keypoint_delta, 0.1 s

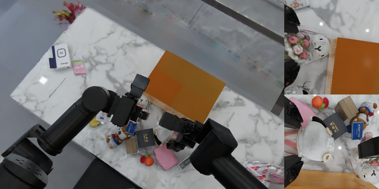R 122 1014 133, -28 95 12, 40 0 92, 53. L -29 998 230, 11 97 23, 90 0 -44, 49. Camera 1122, 0 96 28, 100 0 0

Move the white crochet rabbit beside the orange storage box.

R501494499502500513501499498 L500500500494500504506500498
